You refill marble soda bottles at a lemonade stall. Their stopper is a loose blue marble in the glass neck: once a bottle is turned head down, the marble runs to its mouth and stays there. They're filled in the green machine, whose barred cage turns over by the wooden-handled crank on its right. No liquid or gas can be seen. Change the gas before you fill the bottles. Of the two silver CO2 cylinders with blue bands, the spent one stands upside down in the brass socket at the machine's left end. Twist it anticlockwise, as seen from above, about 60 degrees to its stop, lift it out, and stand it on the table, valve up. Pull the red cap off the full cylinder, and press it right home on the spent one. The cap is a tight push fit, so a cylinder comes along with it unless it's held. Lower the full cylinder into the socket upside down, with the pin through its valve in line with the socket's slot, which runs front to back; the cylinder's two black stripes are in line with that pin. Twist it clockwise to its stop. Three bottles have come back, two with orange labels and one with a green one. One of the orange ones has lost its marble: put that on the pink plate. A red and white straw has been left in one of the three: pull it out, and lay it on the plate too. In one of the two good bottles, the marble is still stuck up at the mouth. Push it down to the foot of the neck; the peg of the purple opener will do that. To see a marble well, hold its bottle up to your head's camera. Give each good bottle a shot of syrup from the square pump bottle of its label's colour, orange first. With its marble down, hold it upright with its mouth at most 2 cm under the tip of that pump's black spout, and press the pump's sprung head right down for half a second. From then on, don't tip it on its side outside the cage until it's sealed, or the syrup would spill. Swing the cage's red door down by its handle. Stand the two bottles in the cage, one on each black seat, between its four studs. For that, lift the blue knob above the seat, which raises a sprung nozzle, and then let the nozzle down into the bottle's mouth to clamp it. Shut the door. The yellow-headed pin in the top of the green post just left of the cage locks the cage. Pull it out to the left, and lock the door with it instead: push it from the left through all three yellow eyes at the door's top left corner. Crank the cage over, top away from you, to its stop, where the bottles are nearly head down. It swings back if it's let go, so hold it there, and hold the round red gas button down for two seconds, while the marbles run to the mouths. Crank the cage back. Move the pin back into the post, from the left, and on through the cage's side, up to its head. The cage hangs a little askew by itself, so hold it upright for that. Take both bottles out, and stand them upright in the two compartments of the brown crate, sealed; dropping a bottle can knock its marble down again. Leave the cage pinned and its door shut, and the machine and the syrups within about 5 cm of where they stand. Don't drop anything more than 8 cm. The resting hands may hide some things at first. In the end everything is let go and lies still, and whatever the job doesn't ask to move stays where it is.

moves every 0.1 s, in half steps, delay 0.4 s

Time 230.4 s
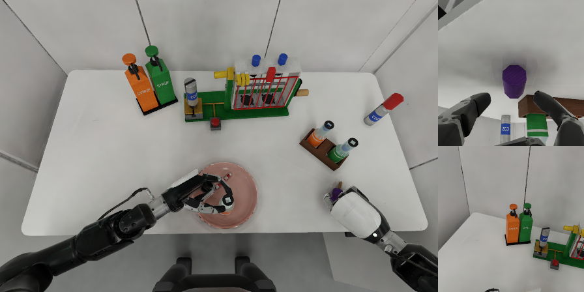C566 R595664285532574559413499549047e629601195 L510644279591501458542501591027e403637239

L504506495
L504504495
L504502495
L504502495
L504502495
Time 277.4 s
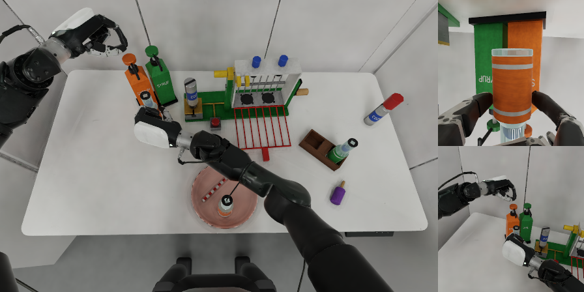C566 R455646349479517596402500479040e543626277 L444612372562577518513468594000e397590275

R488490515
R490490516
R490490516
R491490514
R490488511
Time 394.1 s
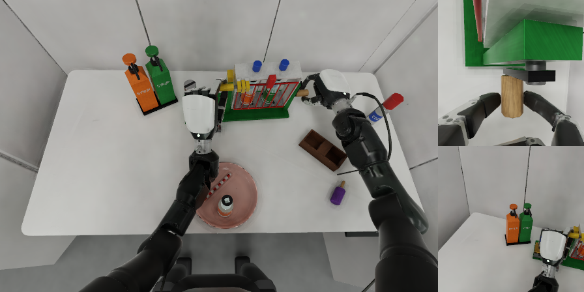C566 R578657373472591531494466594021e598619268 L510627353542522588486406530010e471644252

L515478494505504498494
L515478494505504498494
L515480494505504498494
L515480494505504498494
L513478494504504499494
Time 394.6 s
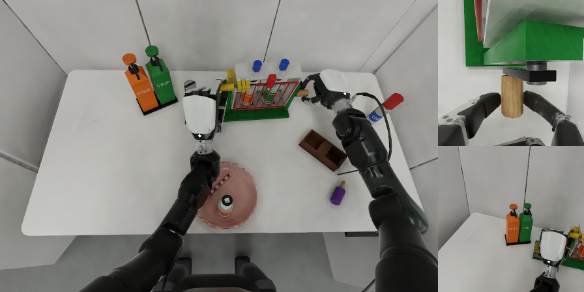C566 R578657373472591531494466594021e598619268 L510627354541521589485405529010e472644252

L515478494504504499494
L513480494507504498494
L513480492507504498494
L513480494507504498494
L513482494505504498494
L513482494505504498494
L513480494505504498494
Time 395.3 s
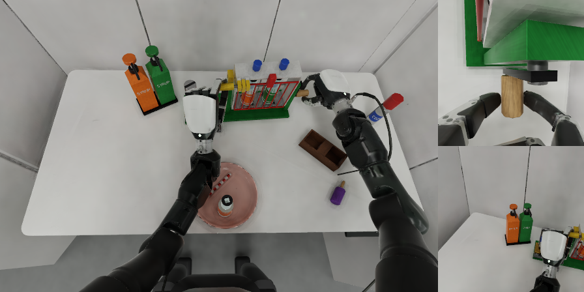C566 R578657373472591531494466594021e598619268 L510627354541521589485405529010e472643252

L507480492505504498494
L501482492504504499494
L501482492504504499494
L494480492507504498494
L488480492507504498494
L486482491507502498494
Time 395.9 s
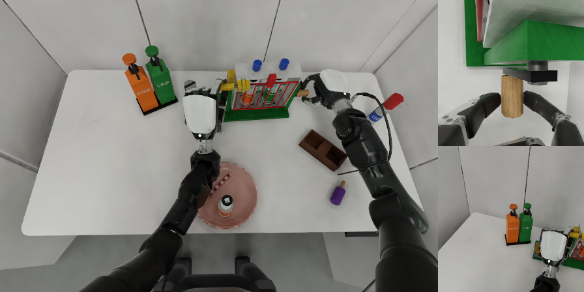C566 R578657373472591531494466594021e598619268 L510627354541521589485406529010e472644252

L487480494507500498494
L487480495507498498494
L487480495507498498494
L489480496508498496494
L489480496508498496494
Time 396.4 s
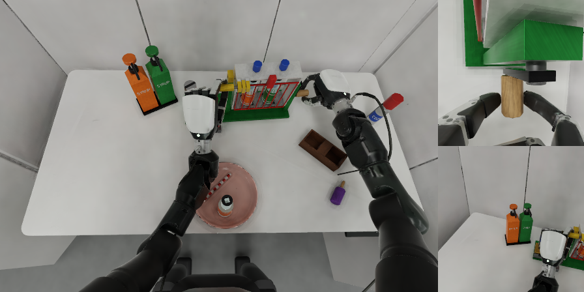C566 R578657373472591531494466594021e598619268 L510627353543522587487406531010e471644251

L487480495507498498494
L487480495507498498494
L489480496507498498494
L489480496507498498494
L489478496507498498494
L489478496507498498494
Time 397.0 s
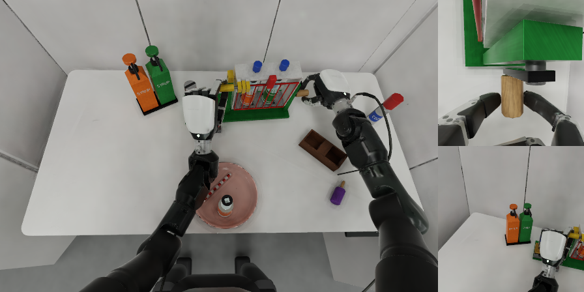C566 R578657373472591531494466594021e598619268 L510627353543522587487406531010e471644251

L489480496507498498494
L489480496510498497494
L493480496510498497494
L499478496507498498494
L504478495507498498494
L510478497507500498494
L514478496505500498494
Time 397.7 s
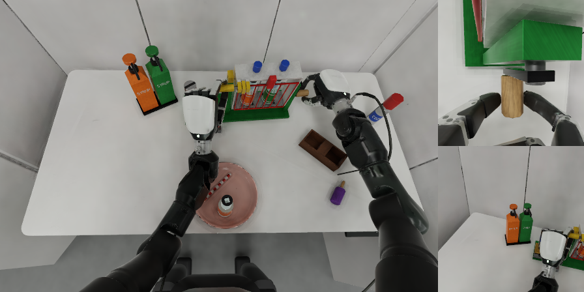C566 R578657373472591531494466594021e598619268 L510627353543522587486406530010e471644251

L516478497505502498494
L514480496505502498494
L514480496507502498494
L515480494507504498494
L515480494504504499494
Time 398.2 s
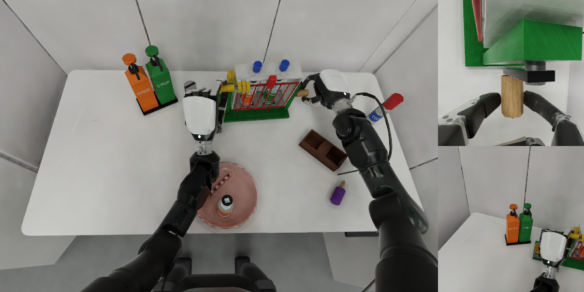C566 R578657373472591531494466594021e598619268 L510627353542521588486405529010e472644251

L515480494504504499494
L513480494504504499494
L513480494504504499494
L513480494504504499494
L513480494506504500494
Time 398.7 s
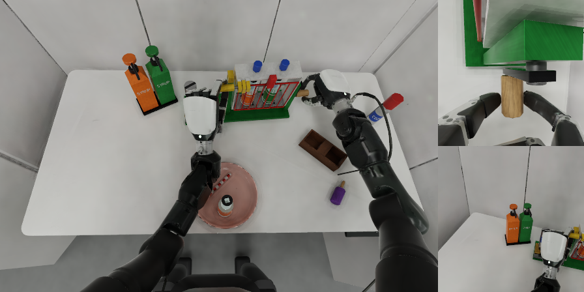C566 R578657373472591531494466594021e598619268 L510627353541521589485405529010e472644252

L513480494506504500494
L513480494507504498494
L513480494507504498494
L513480494504504499494
L513480494504504499494
L513480494505504498494
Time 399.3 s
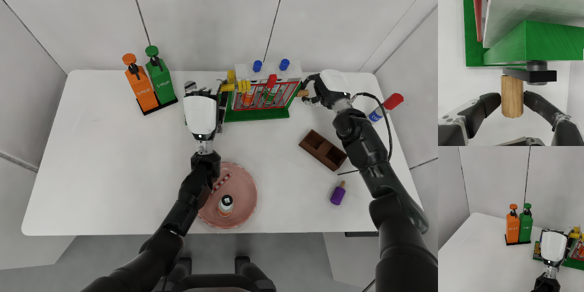C566 R578657373472591531494466594021e598619268 L510627353541521589485406529010e472644251

L513482494507504498494
L513482494506504500494
L513482494504504499494
L513482494505504498494
L507482492504504499494
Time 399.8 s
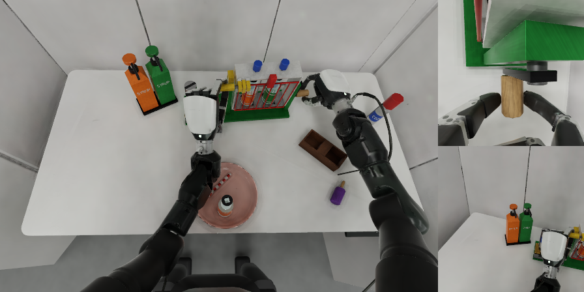C566 R578657373472591531494466594021e598619268 L510627353541521589485405529010e472644252

L501480492505504498494
L499482491505504498494
L494482492507504498494
L488480492507502498494
L486480493507502498494
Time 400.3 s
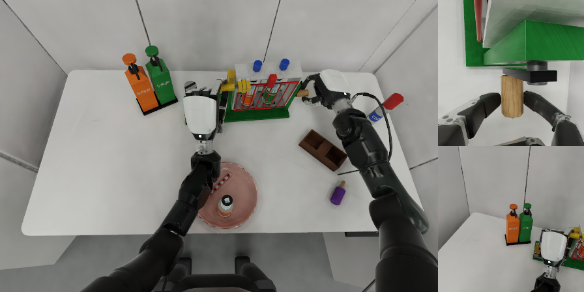C566 R578657373472591531494466594021e598619268 L510627353541521589485406529010e472644252

L487480494507500498494
L487480494507500498494
L487480495507498498494
L487480495507498498494
L487478495507498498494
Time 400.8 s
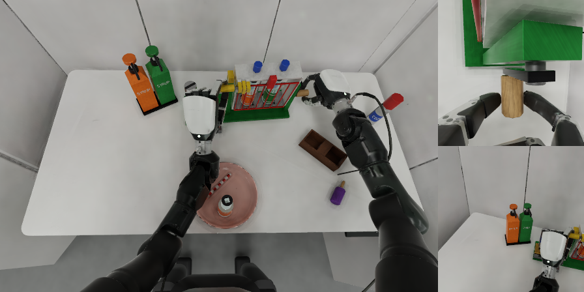C566 R578657373472591531494466594021e598619268 L511627353543522588486406530010e471644251

L487478495507498498494
L487478495509498499494
L487480495509498499494
L487478495510498497494
L487478495510498497494
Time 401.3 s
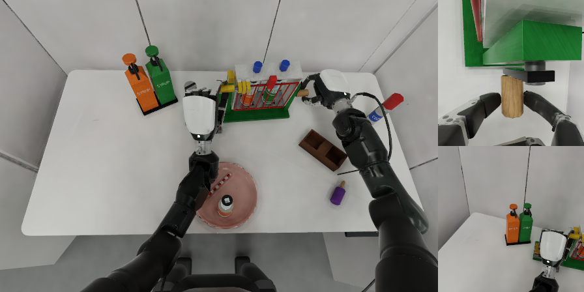C566 R578657373472591531494466594021e598619268 L511627353543522587486406531010e471645251

L488478498507498498494
L488478498507498498494
L488478498507498498494
L490484499507498498529
L494488498507498498529
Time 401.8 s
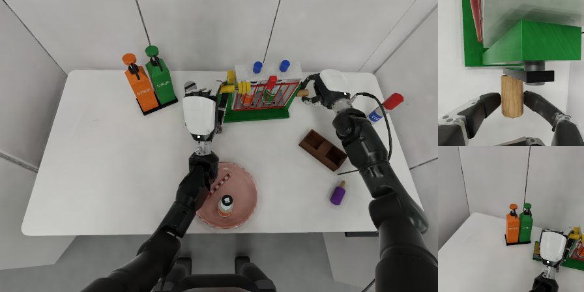C566 R578657373472591531494466594021e598619268 L511627352544522587487406530010e471645251

L497498501505498498518
L500524506496498501505
L497528508494498500500
L490528509493498502500
L488528511493496502500
L483528511491496501500
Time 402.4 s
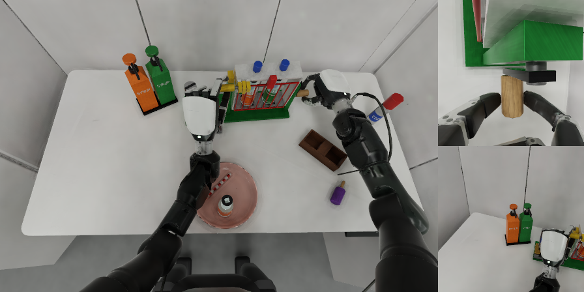C566 R578657372472591531494466594021e598619268 L511623351544515589485404524029e472644251

L483530511490496503500
L483530511490496503500
L482526509493496502500
L482524509493496502500
L485520506493496502500
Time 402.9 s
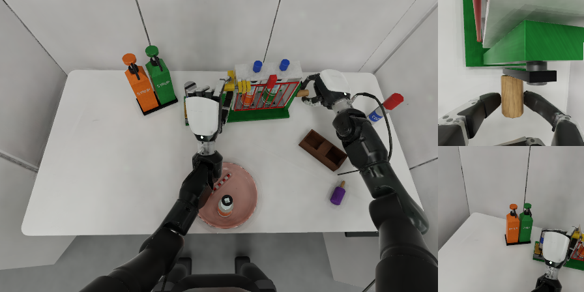C566 R578657372472591531494466594021e598619268 L513623351545514588485404523029e472643252

L489516502
L491512501
L493508502
L496504501
hold
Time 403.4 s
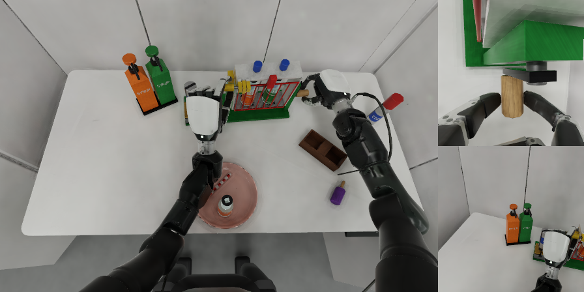C566 R578657373472591531494466594021e598619268 L513624352545516588485404525029e472643252

hold
hold
hold
L484500499
L465500497
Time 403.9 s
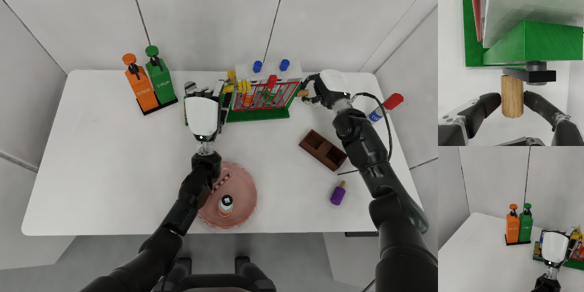C566 R578657373472591531494466594021e598619268 L512625352544517588486404525029e471644252

L453502496
L453502495
L468502495
L478488497
L484476499
L490470499
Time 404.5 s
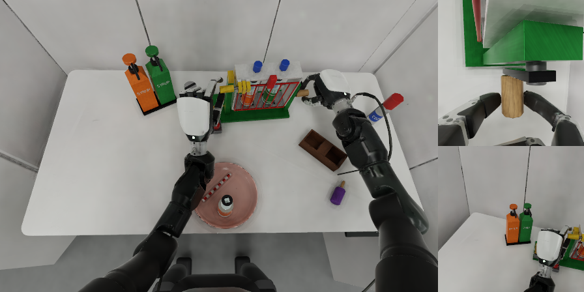C566 R578657373472591531494466594021e598619268 L505625351544517588485404526029e468646250

L494472498
L504484499
L511492499
L511496499
L506496500
